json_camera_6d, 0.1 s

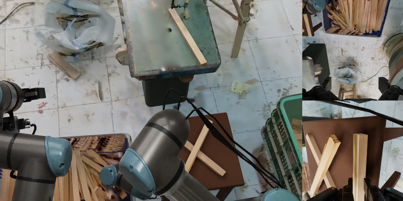R 35 273 1641, 60 1 80, -73 40 55, 24. L -350 -10 1053, -7 -1 100, -99 14 -7, 87. Camera 1347, 0 -45 -89
{"right": {"position": [0.035, 0.273, 1.641], "rotation": [0.315, 0.916, -0.250, -0.734, 0.402, 0.548], "gripper": 0.024}, "left": {"position": [-0.350, -0.010, 1.053], "rotation": [0.143, 0.990, 0.023, -0.987, 0.144, -0.071], "gripper": 0.087}}

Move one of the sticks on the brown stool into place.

{"right": {"position": [0.027, 0.263, 1.619], "rotation": [0.270, 0.937, -0.221, -0.862, 0.337, 0.378], "gripper": 0.035}, "left": {"position": [-0.350, -0.010, 1.053], "rotation": [0.143, 0.990, 0.023, -0.987, 0.144, -0.071], "gripper": 0.087}}
